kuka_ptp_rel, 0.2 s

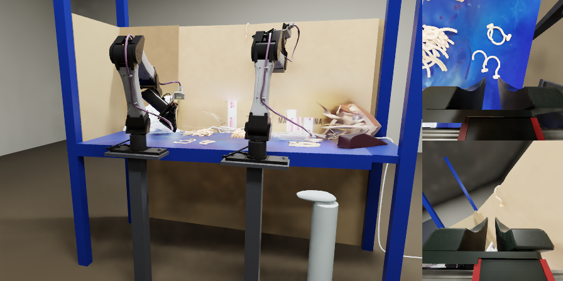R joints -5 105 83 72 -35 74, 478 -146 473, 58 53 62, 81 -30 -50, 18. L joints 10 68 36 -49 47 80, 205 163 66, 23 -71 -67, -96 -29 -3, 30. Camera -1009 -361 268, 94 28 -19, 28 -96 0

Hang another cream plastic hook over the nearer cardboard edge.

R: GRIP(17.9)
L: PTP_REL {A1 -0.03, A2 0.14, A3 0.19, A4 -0.06, A5 -0.04, A6 0.04}
L: GRIP(30.2)
